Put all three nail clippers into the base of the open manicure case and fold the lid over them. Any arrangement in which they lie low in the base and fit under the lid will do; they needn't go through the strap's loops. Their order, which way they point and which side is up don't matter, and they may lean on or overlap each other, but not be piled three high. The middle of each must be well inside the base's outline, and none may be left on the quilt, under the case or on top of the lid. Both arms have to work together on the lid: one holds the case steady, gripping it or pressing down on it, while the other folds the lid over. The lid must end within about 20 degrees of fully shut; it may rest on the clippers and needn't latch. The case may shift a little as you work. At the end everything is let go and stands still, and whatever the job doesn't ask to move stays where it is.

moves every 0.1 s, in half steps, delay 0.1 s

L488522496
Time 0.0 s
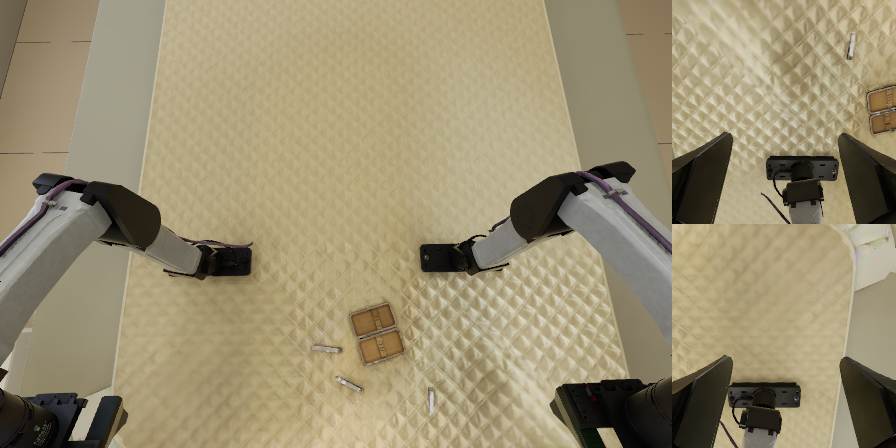C575 R414635211501588452400499496087 L591635217502588453400501498087

L478542489
L464562485498502500495
L459556479492502498495
L461546473486500498500
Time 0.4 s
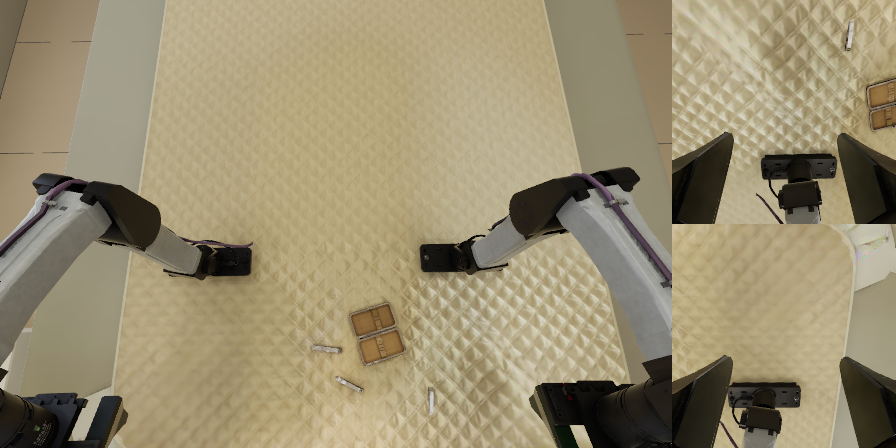C575 R414635211501588452400499496087 L585647216499592460400499501083

L461544469482500497482
L463548465482498497482
L459550465484498500489
L471528467484498500500
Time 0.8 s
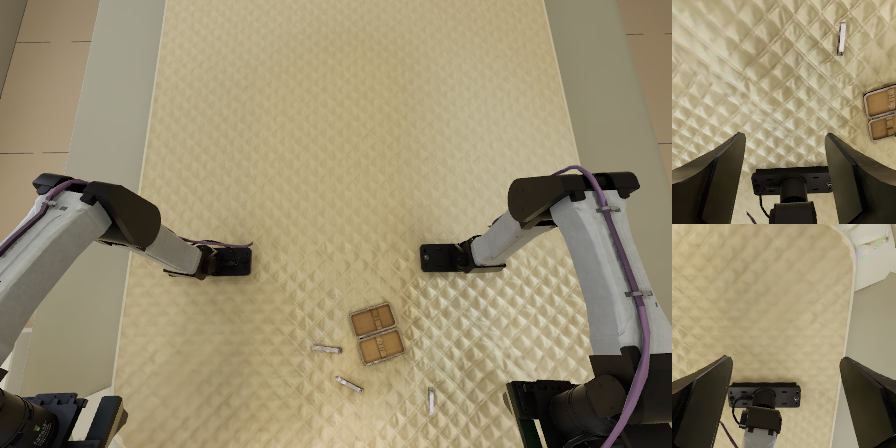C575 R414635211501588452400499496087 L578659214498592460400500504065

L471530467484498500482
L467536467484498500482
L459554469488500500488
L467536473488498500500
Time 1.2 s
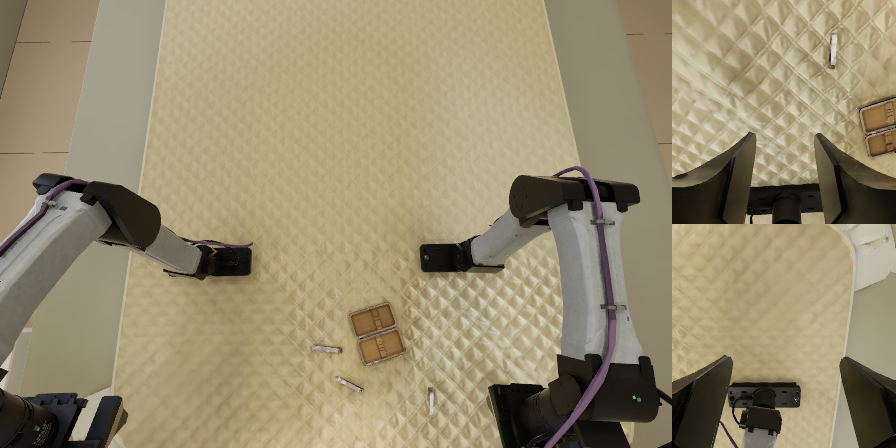C575 R414635211501588452400499496087 L573668211497591459400500507047

L469536467486498500484
L467544465488498500484
L459564465492500500490
L467550469492498500500
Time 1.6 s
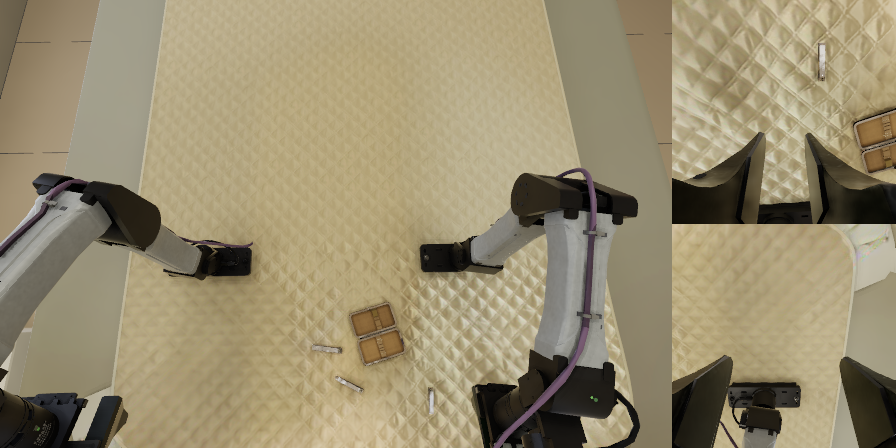C575 R414635211501588452400499496087 L567676209497590457400500509032

L469554467492498502500
L467556465490498502500
L459568465492500500500
L467554471
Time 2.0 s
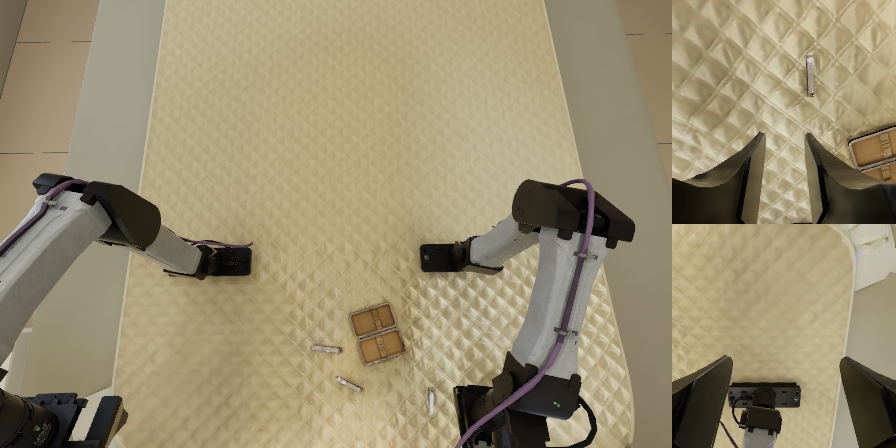C575 R414635211501588452400499496087 L562686206496590457401500510032

L473548471492498500500
L479540471492496502500
L479546475494496502500
L481544479
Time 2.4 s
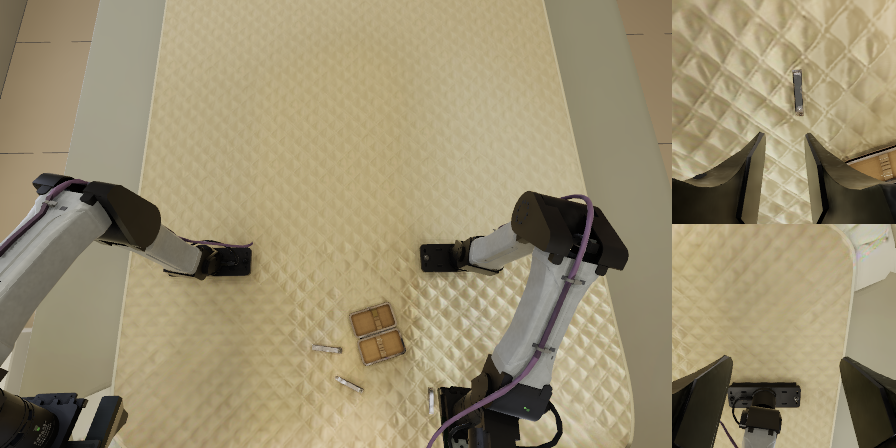C575 R414635211501588452400499496087 L558694204495590457401500511032

L484536484494498500500
L488520486494498500500
L492516488494498500500
L494518490
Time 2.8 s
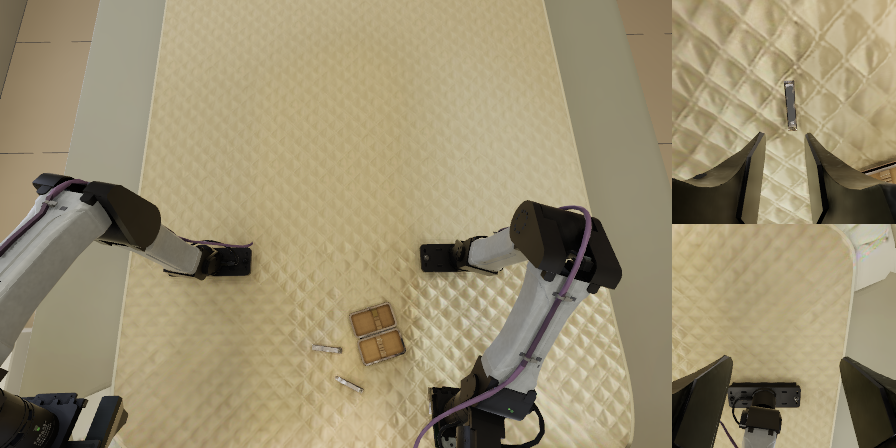C575 R414635211501588452400499496087 L556698203495590456401500511032

L496522494
L496526496
L496524494
L496524494
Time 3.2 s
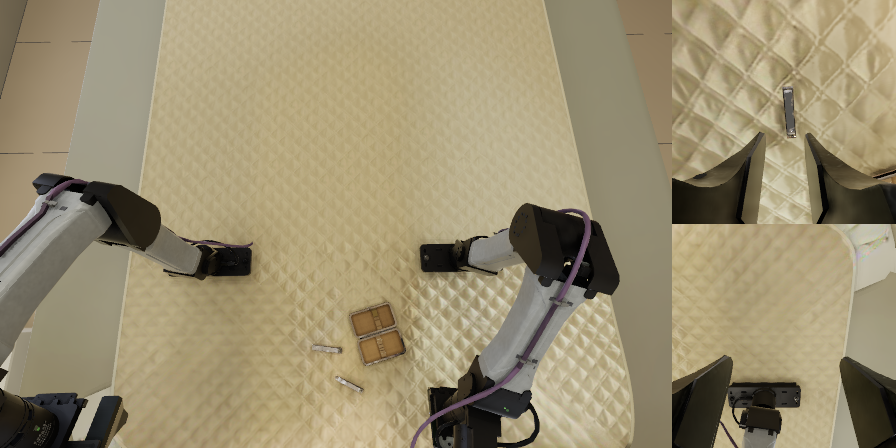C575 R414635211501588452400499496087 L556701202495589455401500511032

L496518494
L498512496
L498506496
L498506498
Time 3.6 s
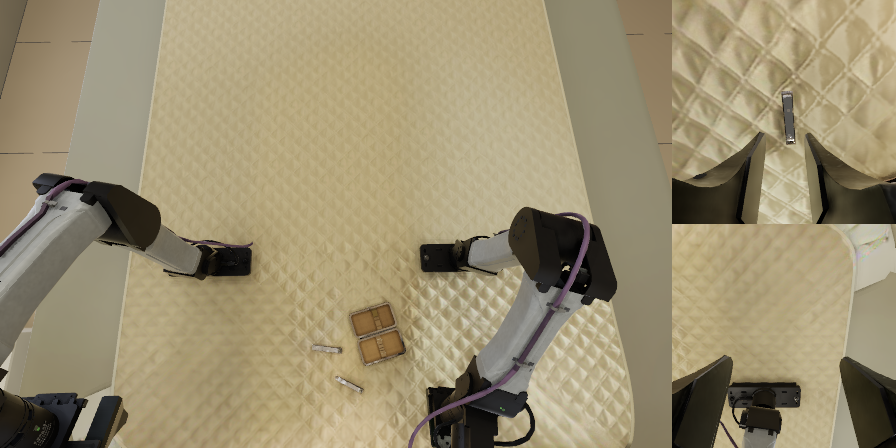C575 R414635211501588452400499496087 L556703202495589455401500511032

L498506500
L500506500
L500506500
hold
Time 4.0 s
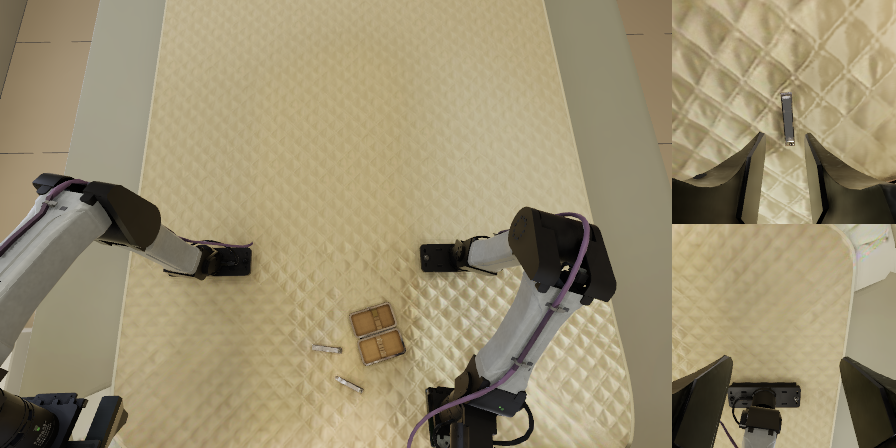C575 R414635211501588452400499496087 L556703202495589455401500510032

hold
hold
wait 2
L498512500500490500500
L494524498500482500500
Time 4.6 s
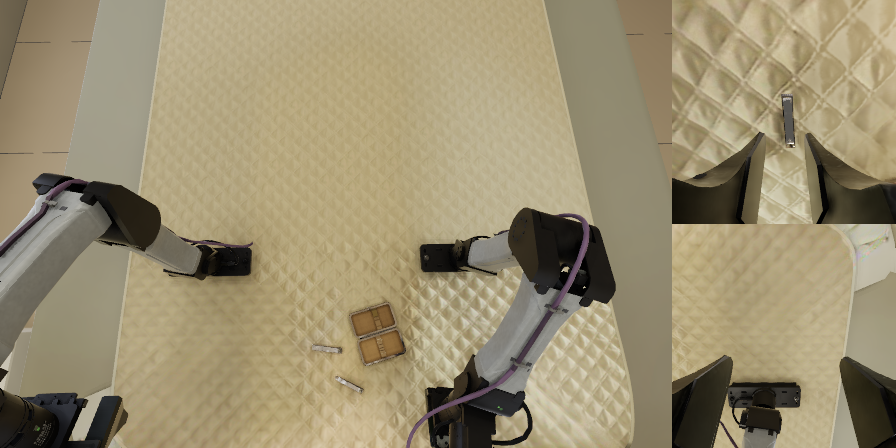C575 R414635211501588452400499496087 L555704202496589454400500509032

L496536498500482500500
L498540496500488500500
L502534494498492500500
L500528492
